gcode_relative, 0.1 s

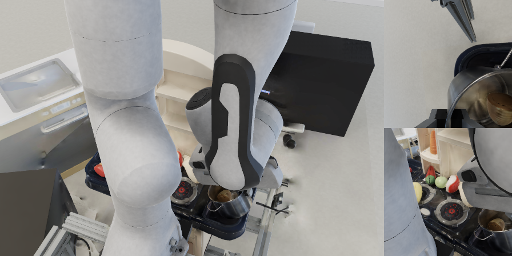R 152 -185 64, 1 -40 -92, 9 91 -39, 3. Camera -337 -205 732, 69 21 -70, 29 -96 0

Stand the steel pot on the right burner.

G91 G1 X0.0 Y0.1 Z2.4 A0.0 B-0.1 C0.2 S0.0
